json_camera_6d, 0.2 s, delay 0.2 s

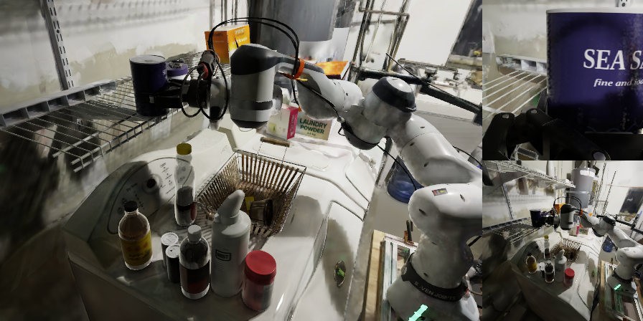R -245 -178 764, -100 -6 -1, 2 -53 85, 85. Camera 632, 6 -85 -53
{"arm": {"position": [-0.245, -0.178, 0.764], "rotation": [0.057, -0.849, -0.526, 0.023, -0.525, 0.851], "gripper": 0.085}}

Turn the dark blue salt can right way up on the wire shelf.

{"arm": {"position": [-0.246, -0.178, 0.766], "rotation": [0.058, -0.849, -0.526, 0.032, -0.525, 0.851], "gripper": 0.088}}
